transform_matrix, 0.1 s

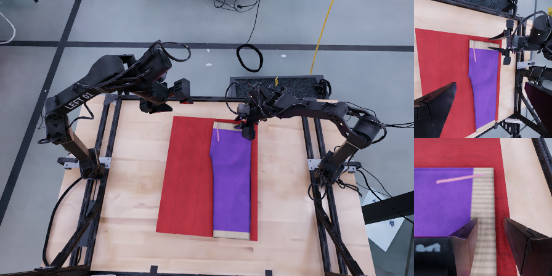R 198 -113 98, 5 62 -78, 100 -9 -1, 29. L 128 88 353, 14 -56 -82, -1 -83 56, 79. Camera -274 -15 1020, 40 2 -92, 3 -100 -1
right matrix: 0.078 0.996 0.047 0.198 0.781 -0.090 0.618 -0.113 0.620 -0.012 -0.784 0.098; gripper: 0.029
left matrix: 0.990 -0.014 0.137 0.128 0.066 -0.828 -0.557 0.088 0.121 0.560 -0.819 0.353; gripper: 0.079

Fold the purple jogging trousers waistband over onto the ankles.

right matrix: 0.078 0.996 0.048 0.198 0.781 -0.091 0.618 -0.113 0.620 -0.011 -0.785 0.098; gripper: 0.021
left matrix: 0.990 -0.014 0.137 0.128 0.066 -0.828 -0.557 0.088 0.121 0.561 -0.819 0.354; gripper: 0.080
